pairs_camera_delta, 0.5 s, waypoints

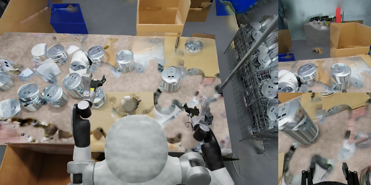R 339 93 1265, 2 -50 86, 94 30 15, 62. L -254 -97 1172, 12 -74 66, 99 11 -6, 69. Camera 1328, -2 -42 -91

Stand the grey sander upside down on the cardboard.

R: position x=+106 y=+62 z=-49 rotation rx=-11.4 ry=+13.5 rz=-4.1 grip=+1
